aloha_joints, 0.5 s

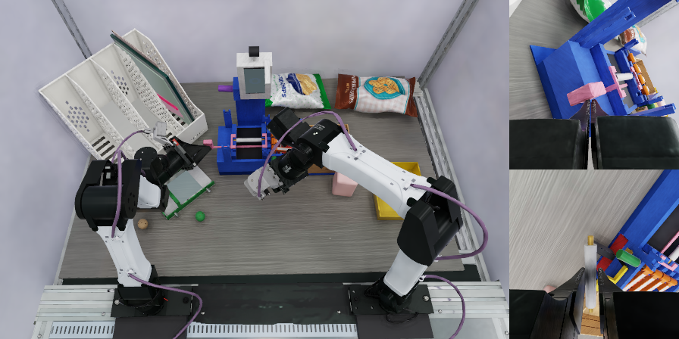R joints 42 99 88 -61 -15 -82, 280 -38 167, 4 39 -92, 80 55 26, 11. L joints -1 113 34 73 37 -46, 418 180 105, 79 -61 -8, -34 -55 76, 0. Camera -140 21 964, 49 2 -87, -1 -100 -2
[-0.019, 1.967, 0.589, 1.275, 0.649, -0.804, 0.00, 0.739, 1.732, 1.535, -1.061, -0.258, -1.437, 0.13]

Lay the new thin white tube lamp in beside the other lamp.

[-0.019, 1.967, 0.589, 1.275, 0.649, -0.804, 0.00, 0.709, 1.945, 1.732, -0.647, -0.042, -0.983, 0.00]
